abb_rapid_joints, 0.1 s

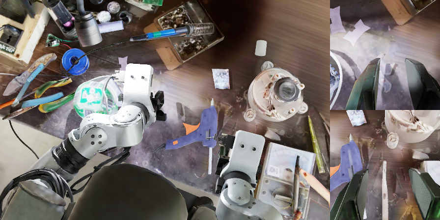R joints -23 -52 43 -38 82 27 -60, 232 -114 89, 66 8 -75, 12 -99 0, 44. L joints -18 19 -19 -20 -76 39 67, 269 84 50, 58 -4 -81, 24 -94 23, 28. Camera 111 -7 1017, 14 6 -99, 39 -92 0
T_ROB_R: MoveAbsJ [-23.3,-52.3,42.6,-38.2,82.3,27.4,-60.2], vmax, fine, tool0;
T_ROB_R: g_MoveTo 43.9;
T_ROB_L: MoveAbsJ [-17.8,19.4,-19.0,-19.6,-76.5,39.2,66.7], vmax, fine, tool0;
T_ROB_L: g_MoveTo 28.4;

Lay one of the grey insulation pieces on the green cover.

T_ROB_R: g_MoveTo 44.3;
T_ROB_L: MoveAbsJ [-17.4,10.7,-16.0,-15.3,-71.4,34.4,68.6], vmax, fine, tool0;
T_ROB_L: g_MoveTo 28.6;
